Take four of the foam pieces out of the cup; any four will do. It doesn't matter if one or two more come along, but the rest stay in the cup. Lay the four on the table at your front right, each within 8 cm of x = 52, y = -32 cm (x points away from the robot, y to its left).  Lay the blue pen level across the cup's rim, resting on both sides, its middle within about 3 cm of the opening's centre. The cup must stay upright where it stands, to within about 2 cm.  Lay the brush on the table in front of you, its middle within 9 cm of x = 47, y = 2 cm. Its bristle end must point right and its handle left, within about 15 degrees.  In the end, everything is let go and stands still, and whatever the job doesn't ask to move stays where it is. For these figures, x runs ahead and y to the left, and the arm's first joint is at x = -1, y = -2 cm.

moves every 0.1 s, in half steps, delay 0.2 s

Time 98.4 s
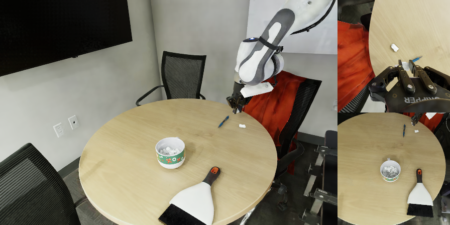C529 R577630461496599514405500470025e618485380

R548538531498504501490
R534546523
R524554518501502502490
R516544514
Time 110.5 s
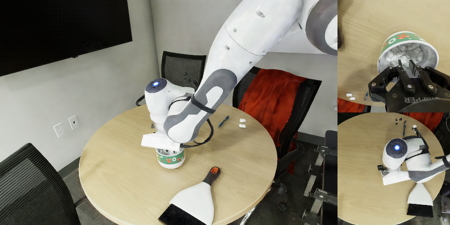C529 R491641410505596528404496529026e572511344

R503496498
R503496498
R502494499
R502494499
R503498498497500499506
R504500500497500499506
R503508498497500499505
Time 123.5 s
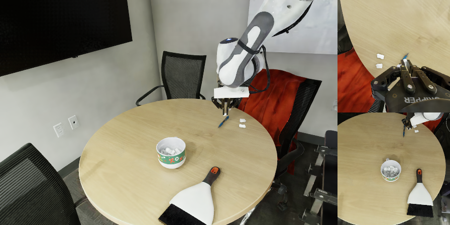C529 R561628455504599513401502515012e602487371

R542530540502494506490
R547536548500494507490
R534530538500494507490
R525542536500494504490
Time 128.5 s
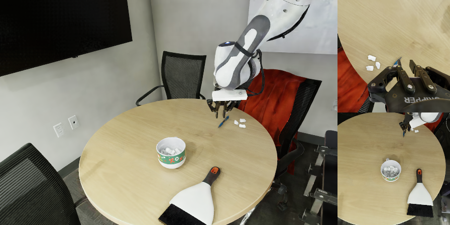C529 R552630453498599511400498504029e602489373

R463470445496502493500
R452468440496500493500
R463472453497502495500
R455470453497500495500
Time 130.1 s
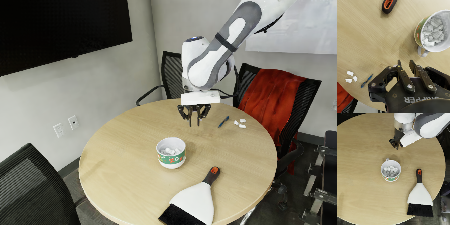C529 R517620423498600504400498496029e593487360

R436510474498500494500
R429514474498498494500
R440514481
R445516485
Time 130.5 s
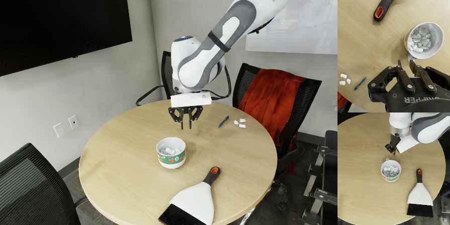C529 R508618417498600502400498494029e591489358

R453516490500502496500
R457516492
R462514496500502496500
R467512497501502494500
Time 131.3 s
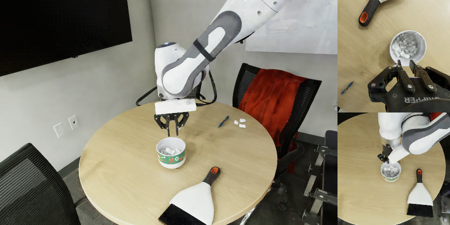C529 R494621411497600500401497490029e585496358

R483508499501504494500
R488508500501504494500
R492506503501504494500
R498506504501504494500
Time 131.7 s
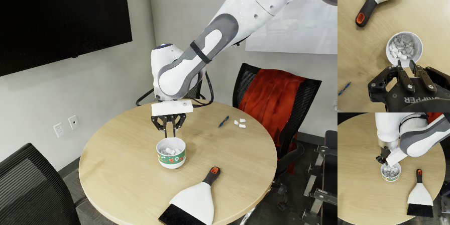C529 R491622410498600499401498490029e583498358

R500504504501504494500
R500504504501504494500
R502502503501504494500
R500502504502504496500
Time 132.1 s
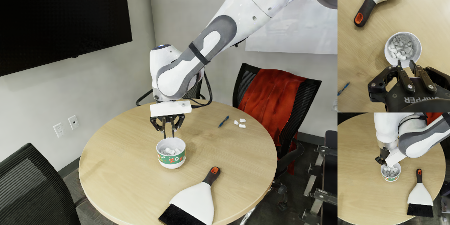C529 R491622410498600499401498490029e583500358

R502502506
R502502503
hold
hold
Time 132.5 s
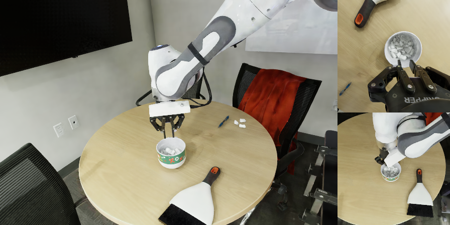C529 R491622410499600499400499491029e582500358

hold
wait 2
R499504487488510500508
R499510472479522501508
R494514461469532503505
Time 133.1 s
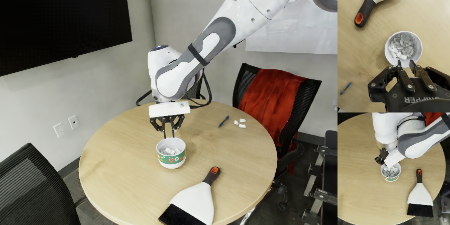C529 R491623410500600500400500492030e582501358

R491518456463536505500
R489520457461538506500
R487520458461540506500
R487524458461540506500
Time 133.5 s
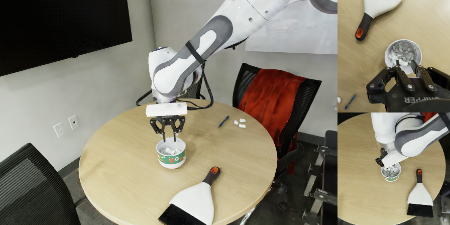C529 R491624405500599488400501506037e583502360

R486526456461540506500
R488536467471530507500
R490540480480520506500
R491540489487512506500
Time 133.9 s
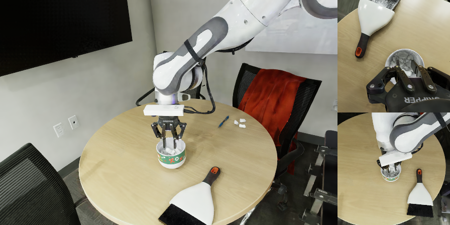C529 R491628399495596472403502524037e583505364

R487528494492510505500
R486522497494508506500
R486518500497506507500
R485518502497506507500
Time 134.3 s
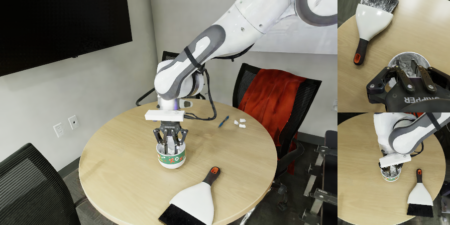C529 R492634396494594466404504528037e583509366

R486520504497506507500
R488524503497506507500
R488524503498506508500
R488520503498506508500
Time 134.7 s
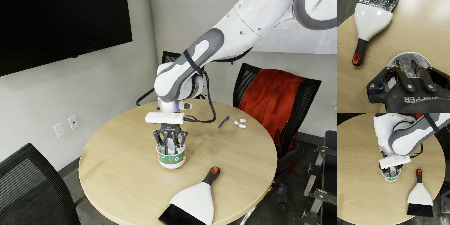C529 R491636396495594466404505528037e582510366

R487514501498506508500
R485508502498504508500
R485506502498504508500
R485504502498504508500
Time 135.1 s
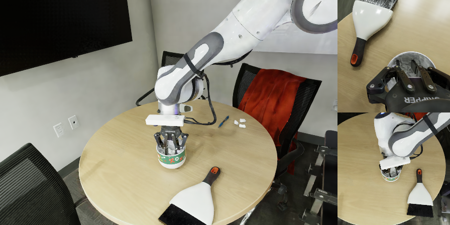C529 R492638396495594466404505529037e582512366

R488504503498504508500
R489504505498504508500
R493502504
hold
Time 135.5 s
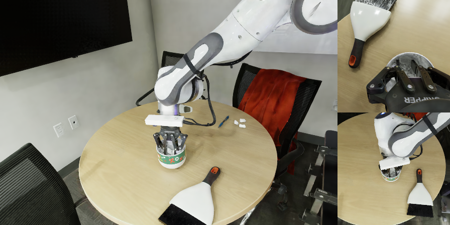C529 R490639396493594466405504530037e582512366

hold
hold
hold
R503500498
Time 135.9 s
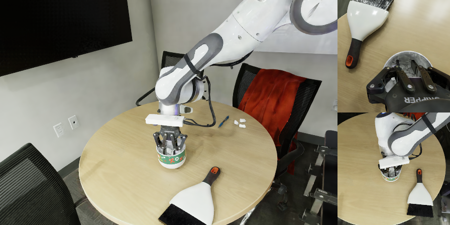C529 R489639397490593465405501531037e582513367

R503500498
R504500500
R504500500
R504500500
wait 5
R502502499
R502506499
R502512499
R500516500
R500518500
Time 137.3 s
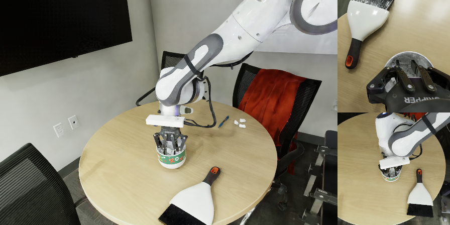C529 R490640396490593465405501531037e582513367

R500520500
R499522498
R501524497
R501522497
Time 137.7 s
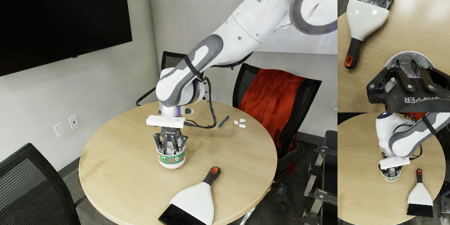C529 R490640396490593465405501531037e582513367

R501522497
R501522497
R502522496
R502522496
R502522496
R502522496
R502520496
R502520496
R502520496
R502520496
R502520496
R502520496
R503506498
R506490498501500502500
R506486498504500500500
R505482497508500497500
R505480492513500494475
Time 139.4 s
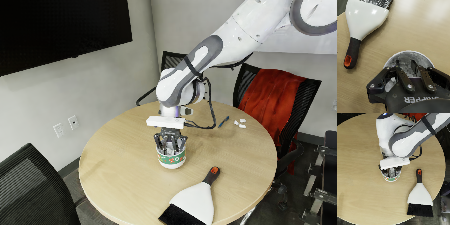C529 R490641397489593466405500531037e582513367

R504478491517500494475
R502480489522500490478
R502480489524500489488
R503484493521502489500
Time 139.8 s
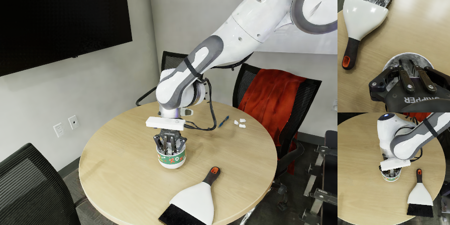C529 R489641396489594469405499530019e581512365

R505488497518502491500
R507494500512504492500
R509498504508504495500
R509500504507502496500
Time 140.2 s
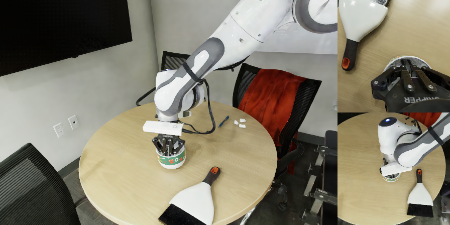C529 R488641394492597477405499530012e580510361

R509500504507502496500
R508496505508502495500
R507494507510502494500
R509494511512502492500
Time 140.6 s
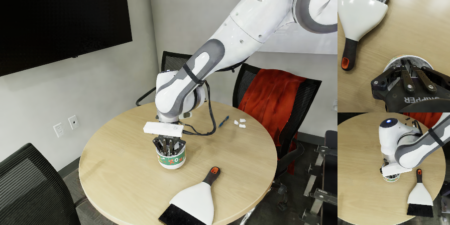C529 R489642395492597478405499530012e579510361

R510494512515502490500
R510492515518502491500
R511492517518502491500
R510490520516502492500
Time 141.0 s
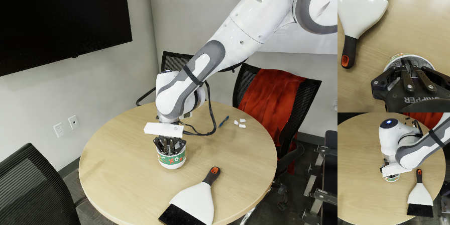C529 R490642396493598481405499530012e579510360

R511488521515502493500
R510488520513502494500
R510486515511502495500
R506486510510504496500
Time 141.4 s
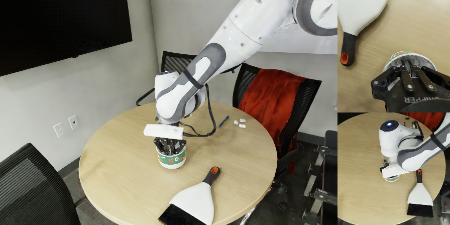C529 R490643398495599486404500530012e578510358

R504484507507504496500
R503484505507502496500
R503482505507502496500
R502484503
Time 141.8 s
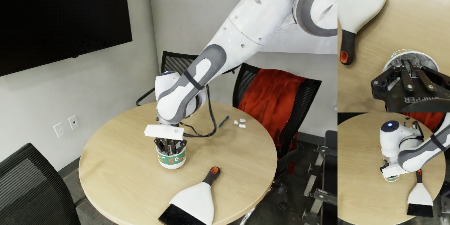C529 R491643399496599488405499530012e578510358

R503486501
R504490500
R504496500
R504500500
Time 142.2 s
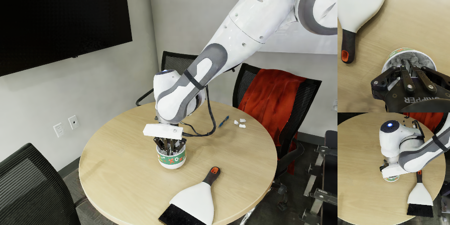C529 R491641399497599491405500531012e578509357

hold
hold
hold
hold
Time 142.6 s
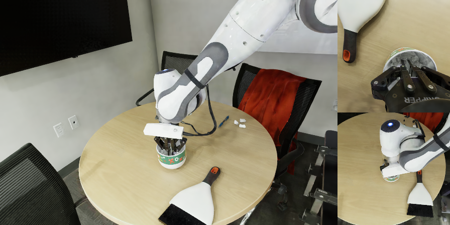C529 R491641400497600491405500531012e578508357

hold
R500492500
R498486501
R498484497496500500500
R497482492
R495486484488500503500
R492490477483500504500
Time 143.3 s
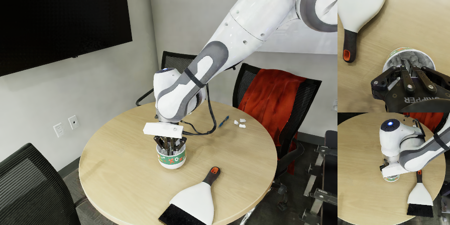C529 R491640400497600491405500531012e578508357

R491494470482500505500
R487496468483500506500
R487496475485498507500
R487502480487498506500
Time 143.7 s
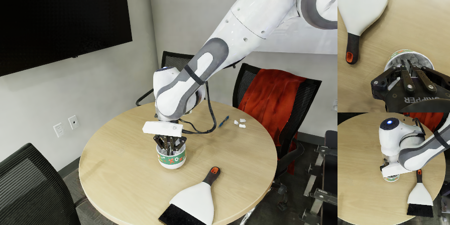C529 R491639398497599488405501532012e579507357

R489506486489498505500
R491512489490498504500
R490516492490498504500
R490520492492498505500
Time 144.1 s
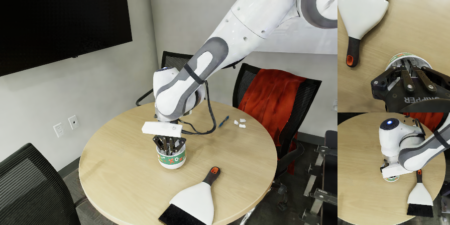C529 R490639396496599485405501532012e579507358

R491524494492498505500
R490520495492498505500
R488518496493498504500
R488516496493498504500
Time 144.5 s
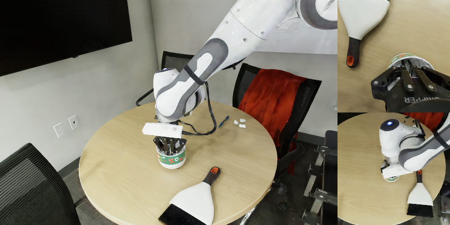C529 R491640395496599485405501531012e579508358

R488516496493498504500
R488516496493498504500
R488516496493498504500
R488516496493500504500
R489516498495500503500
R493514500
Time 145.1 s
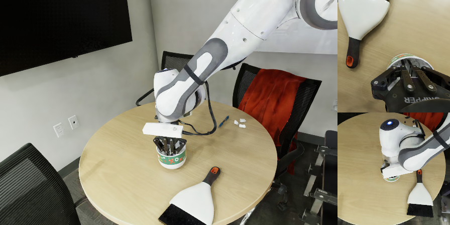C529 R490640395495599483405501531012e579508358

R494508499
R494498499
R495494496
R498494497
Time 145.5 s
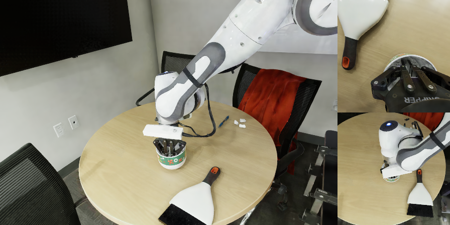C529 R490643395495598482405500531012e578511359

R498494497
R499494498
R499494498
R502494499
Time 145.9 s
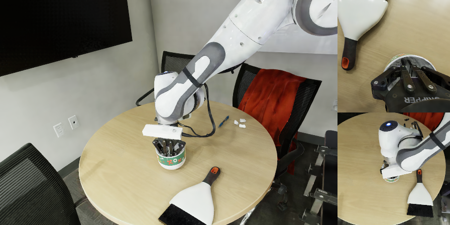C529 R489643395494598482405500531012e578511359

R502496499
R502496499
R502496499
R504484500
R509474499
R512464500
R516458499502504499500
R516456506502520499512
R519458511501536497512
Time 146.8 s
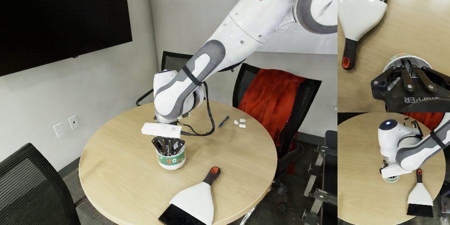C529 R488640395494598481405500531012e579509359

R519464519502546496509
R518468524504552495500
R517470527507554496500
R513472527507556496500
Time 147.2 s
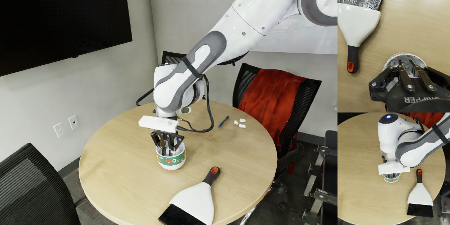C529 R487635396491598481411500545024e580506358

R511472529508556497500
R511472531508556497500
R512480526507542500500
R515488519507526500500
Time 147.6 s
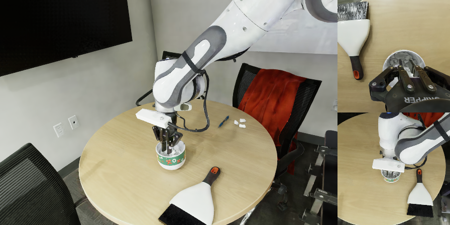C529 R487632399489598484425502566023e580504356

R516494514507514500500
R516496514507510500500
R515496512507508500500
R515496512507506500500
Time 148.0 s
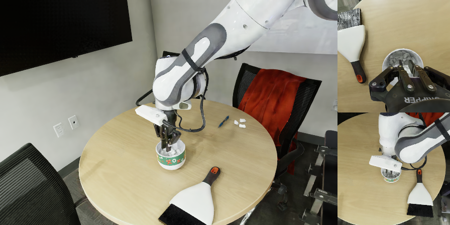C529 R487630400488598485433503575023e580503355

R514496507506504501500
R511496502
R507496500
hold
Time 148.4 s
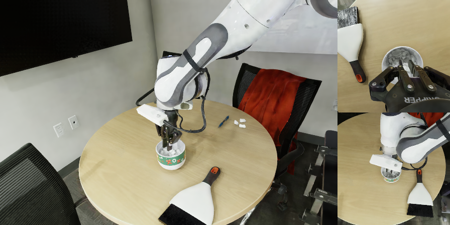C529 R488630401487598488435500576023e580502355

hold
hold
R497502502
R497504502
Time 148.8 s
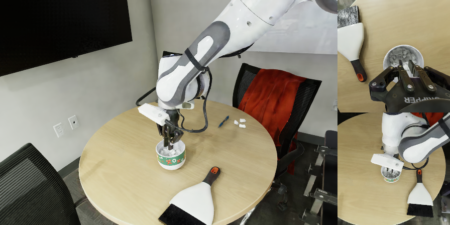C529 R489629401487598489436500577023e581500354

R497504502
R497504502
R497504502
R497504502
R497504502
R496510500499514498500
R494516502499528498500
R494520502501540497500
R492524503501546497500
R493526500501548497500
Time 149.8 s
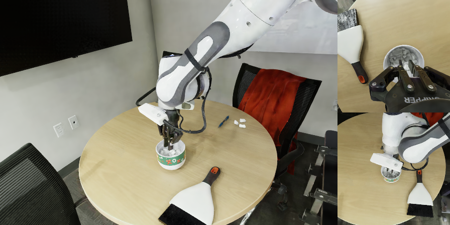C529 R489630401486598489442501581023e580501354

R493528500501548497500
R496528500502548496500
R497526502502550496500
R497526502501550497500
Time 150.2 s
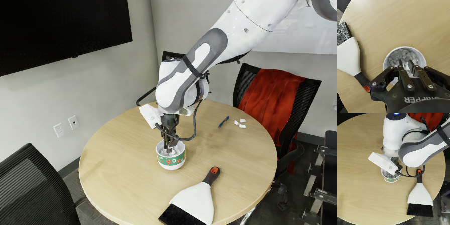C529 R488633401485599492463502593023e578502351

R496524500501548497500
R497520502501534497500
R497520502501534497500
R495520503502538499500
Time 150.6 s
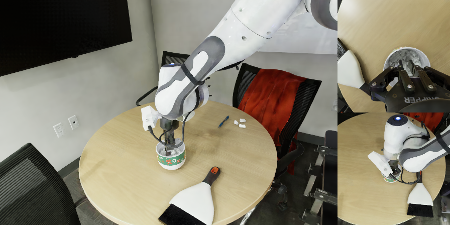C529 R488636401486599496486502599023e576504348

R493516504502532499500
R492514503502520499500
R494510502502510499500
R492506503
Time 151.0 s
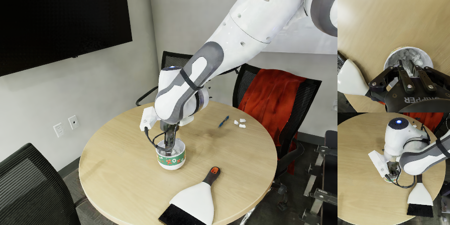C529 R488638401486599498502502600023e575506346

R492506503
R492506503
R492506503
R494504502
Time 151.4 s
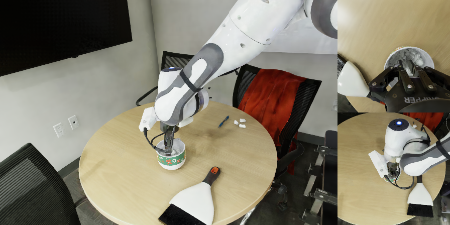C529 R488638401487599499505502600023e575506346

R494504502
hold
hold
hold
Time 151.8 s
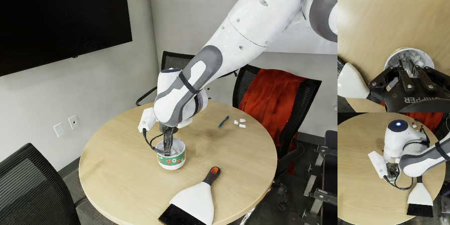C529 R487639401487599499505501600023e574507345

hold
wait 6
R497498495494498509500
R490498492489494519500
R489498490488494522500
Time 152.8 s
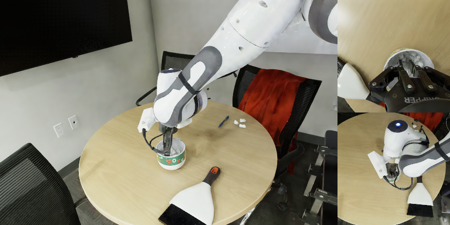C529 R487639402486599499506501600023e574508346

R494498490486492526500
R494496487484490527500
R498490485488490522500
R501488487491492515500
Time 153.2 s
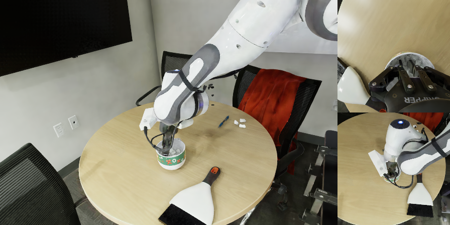C529 R484640401477597494505507600023e575508349

R504486488495494508500
R505486485496494505500
R506486487498494504500
R507486488498494504500
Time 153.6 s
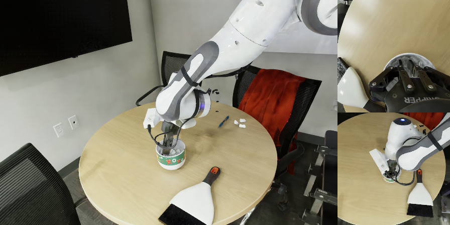C529 R483641401471595490502511599023e577508354

R506486491498496504500
R506486491
R507486493
R508488495
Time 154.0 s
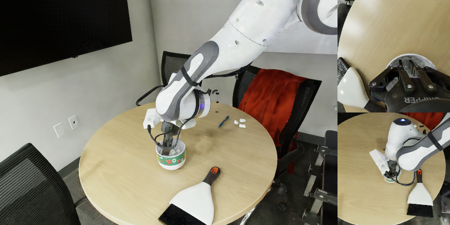C529 R483641400470595489501512599023e577508354

R507492496
R503496498
hold
hold
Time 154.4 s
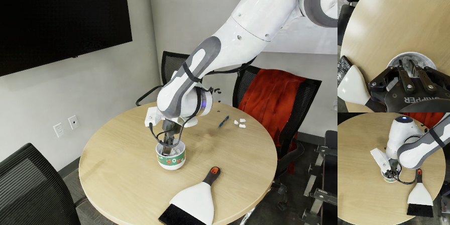C529 R484639399469594488500513599023e578506355

R498504501
R498504501
R497504502
R497504502
R497504502
R497504502
R497504502
R497510502
R497516499
R496522500
R496526500
